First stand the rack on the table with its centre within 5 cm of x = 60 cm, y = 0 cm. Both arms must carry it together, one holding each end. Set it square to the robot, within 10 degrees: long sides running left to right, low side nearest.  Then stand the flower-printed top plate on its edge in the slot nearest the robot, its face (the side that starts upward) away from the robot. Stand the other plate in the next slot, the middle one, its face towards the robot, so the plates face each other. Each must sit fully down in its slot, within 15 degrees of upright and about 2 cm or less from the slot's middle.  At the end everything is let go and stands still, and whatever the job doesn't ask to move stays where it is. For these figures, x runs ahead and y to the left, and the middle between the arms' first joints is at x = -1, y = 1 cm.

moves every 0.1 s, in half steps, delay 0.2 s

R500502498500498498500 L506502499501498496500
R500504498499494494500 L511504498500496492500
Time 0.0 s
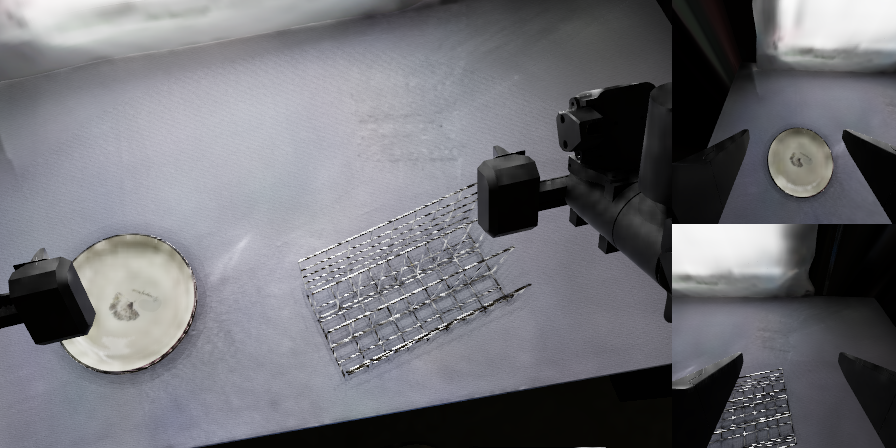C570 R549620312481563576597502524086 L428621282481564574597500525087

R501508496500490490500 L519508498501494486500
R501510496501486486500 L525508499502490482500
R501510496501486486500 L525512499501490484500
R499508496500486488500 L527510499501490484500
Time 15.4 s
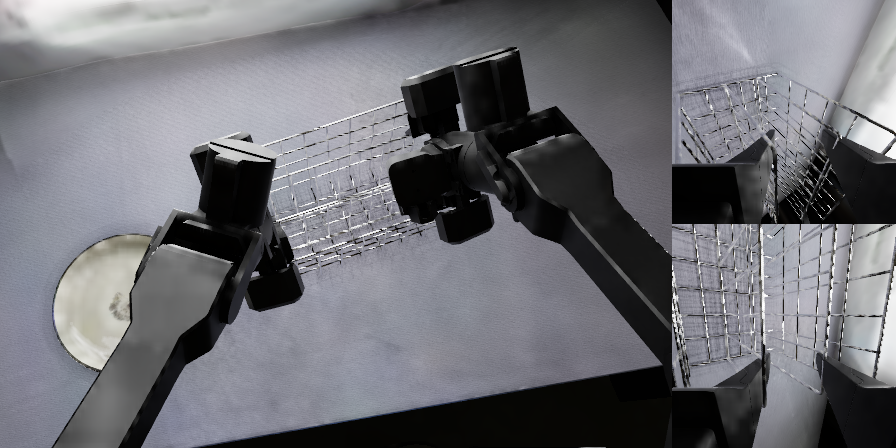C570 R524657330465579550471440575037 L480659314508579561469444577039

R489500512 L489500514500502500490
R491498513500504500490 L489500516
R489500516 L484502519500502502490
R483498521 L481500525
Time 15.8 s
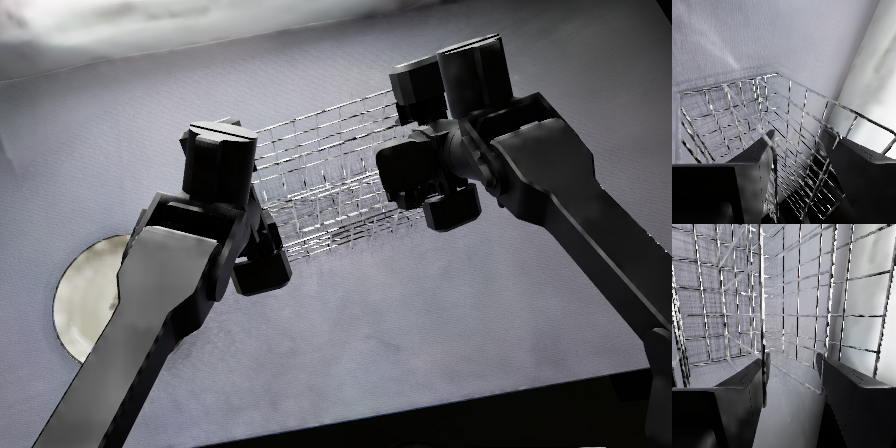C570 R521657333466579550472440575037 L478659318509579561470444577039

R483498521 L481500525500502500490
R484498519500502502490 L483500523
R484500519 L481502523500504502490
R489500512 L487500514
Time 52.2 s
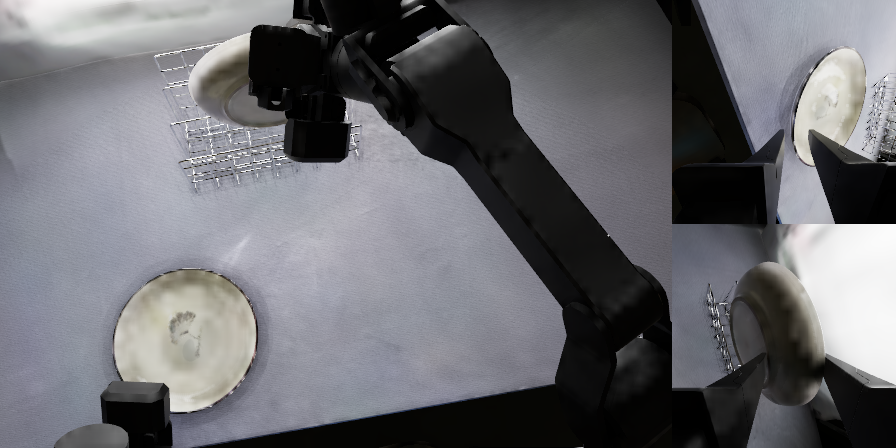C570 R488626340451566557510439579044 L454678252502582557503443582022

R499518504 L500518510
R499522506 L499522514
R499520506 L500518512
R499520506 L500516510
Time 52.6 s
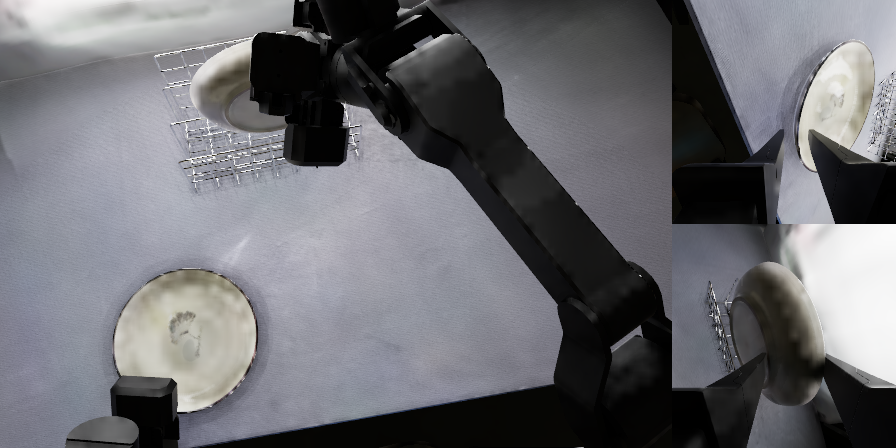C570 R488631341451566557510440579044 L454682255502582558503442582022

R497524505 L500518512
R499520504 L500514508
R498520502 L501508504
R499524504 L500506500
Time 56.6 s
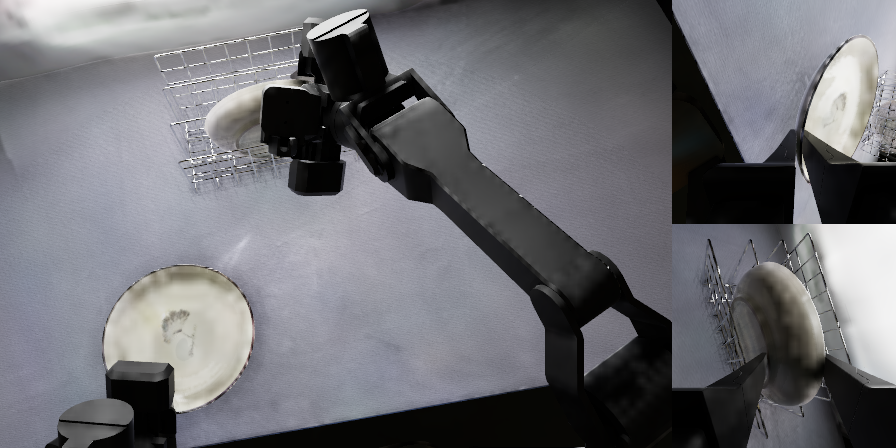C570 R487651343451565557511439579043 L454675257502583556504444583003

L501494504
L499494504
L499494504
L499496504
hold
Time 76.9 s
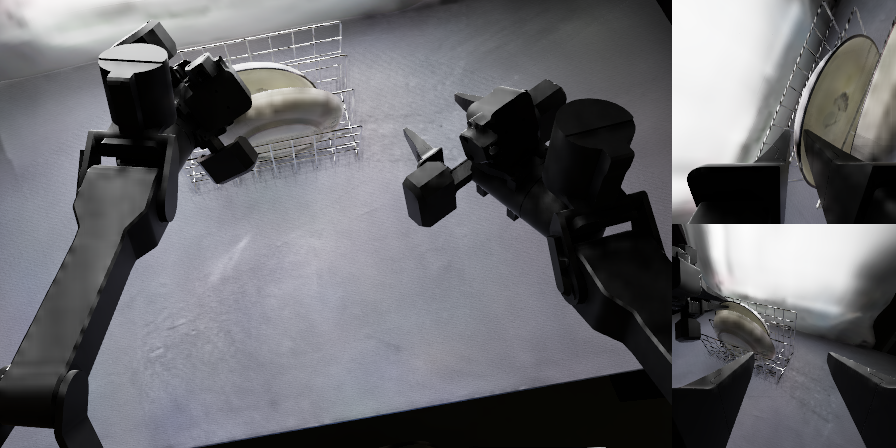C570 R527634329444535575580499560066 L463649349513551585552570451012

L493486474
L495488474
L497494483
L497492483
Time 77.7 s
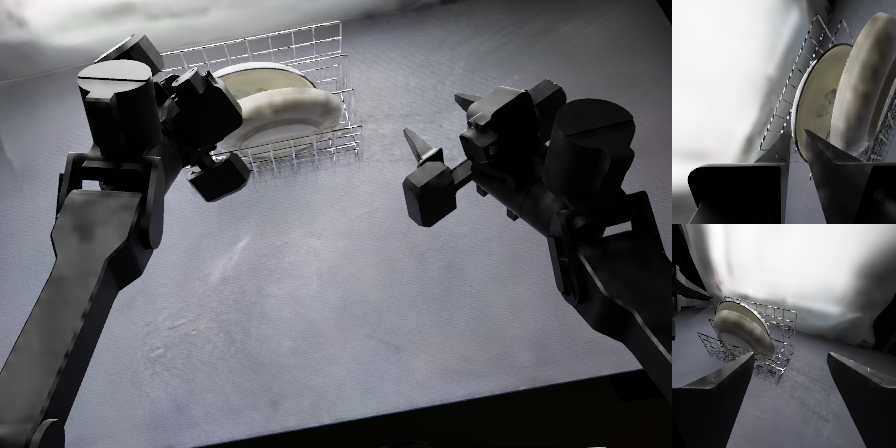C570 R527634329444535575580499560066 L462644341513550586552570451012

L496482479
L496484479500500502505
L498482479500500502508
L498484481
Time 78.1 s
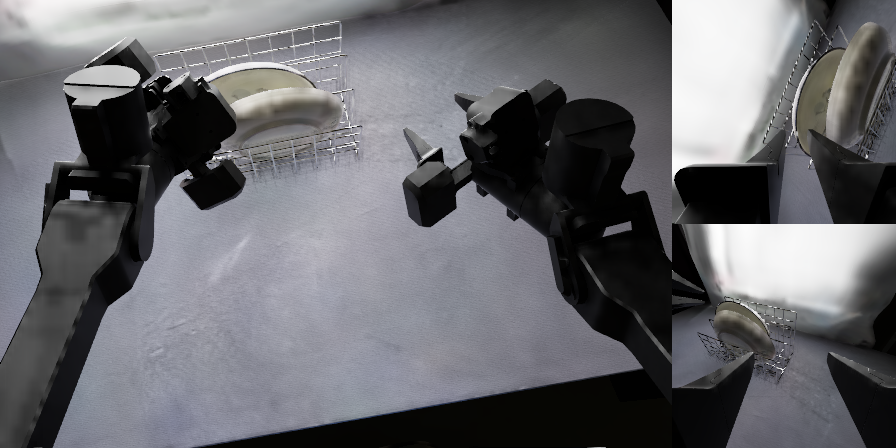C570 R527634329444535575580499560066 L462641337513550585552570451024

L495488485
L498492487
L497494493
hold
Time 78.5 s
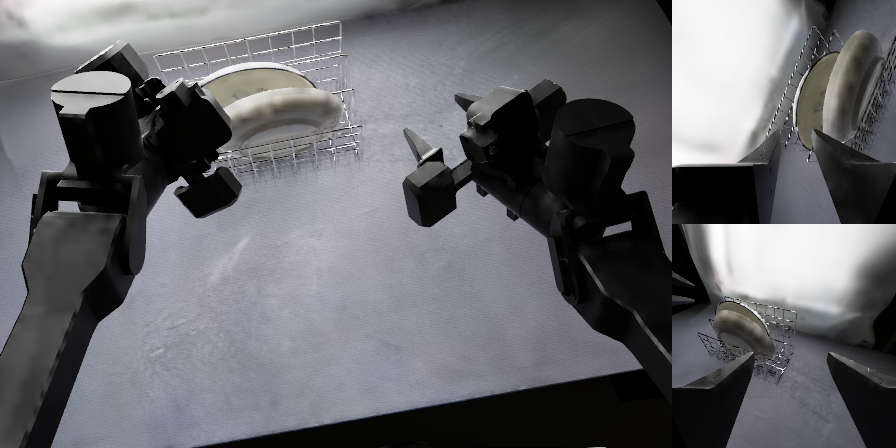C570 R527634329444535575580499560066 L461638334513550585552570451028

hold
hold
hold
hold
hold
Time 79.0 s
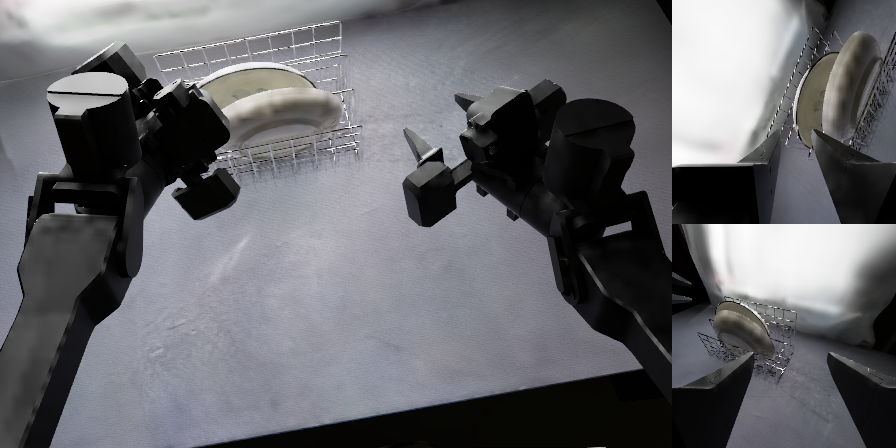C570 R527634329444535575580499560066 L461638334513550585552570451028

hold
hold
hold
hold
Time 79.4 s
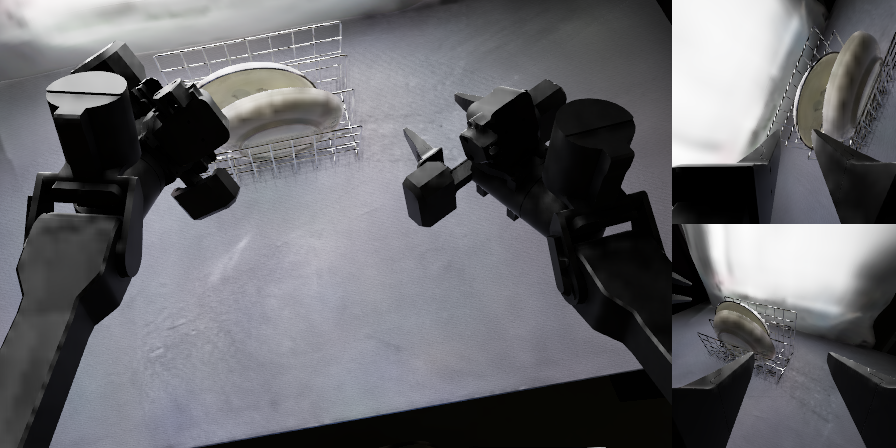C570 R527634329444535575580499560066 L461637334513550585552570451028

hold
hold
hold
hold
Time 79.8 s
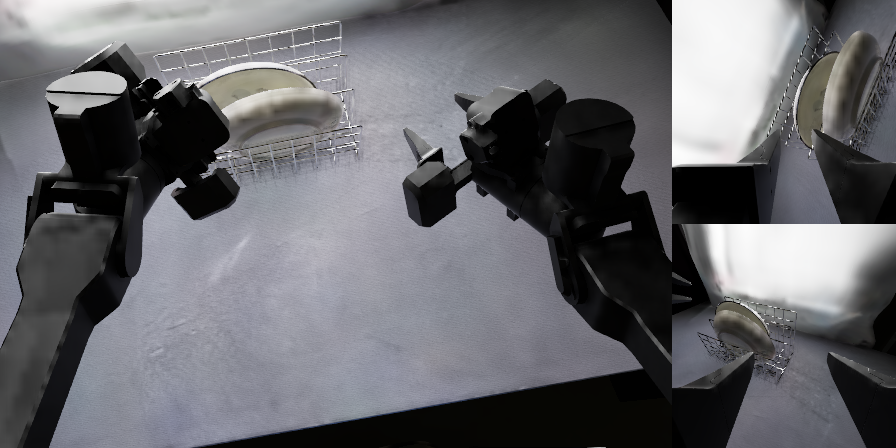C570 R527634329444535575580499560066 L461637334513550585552570451028

hold
hold
hold
hold
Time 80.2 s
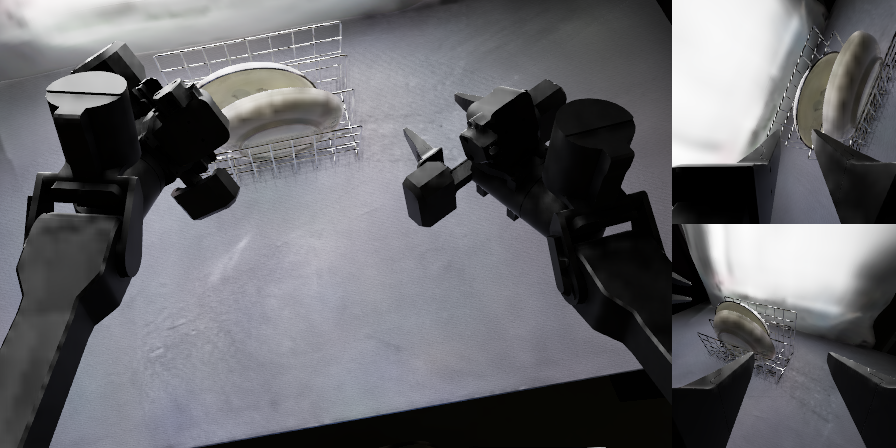C570 R527634329444535575580499560066 L461637334513550585552570451028

done
